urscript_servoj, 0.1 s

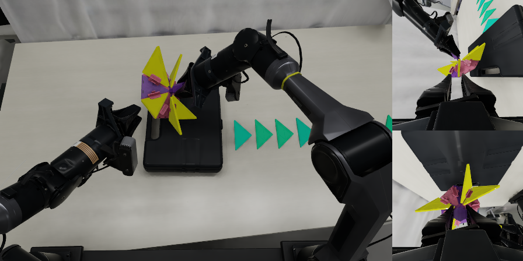R joints 25 115 -95 38 57 108, 391 0 191, 13 61 -78, -98 17 -2, 26. L joints -30 72 -24 12 -26 73, 300 105 222, 78 -55 -29, -31 6 -95, 22. Camera -4 2 762, 44 -5 -90, -3 -100 4
servoj([0.4334, 2.0025, -1.6544, 0.6601, 0.9916, 1.8836]) # right
rq_move(189) # right
servoj([-0.5181, 1.2608, -0.4151, 0.2082, -0.4577, 1.2715]) # left
rq_move(199) # left

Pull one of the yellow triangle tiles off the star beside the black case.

servoj([0.4334, 2.0022, -1.6543, 0.6601, 0.9915, 1.8847]) # right
rq_move(255) # right
servoj([-0.5241, 1.2908, -0.4321, 0.2112, -0.4604, 1.2704]) # left
rq_move(200) # left
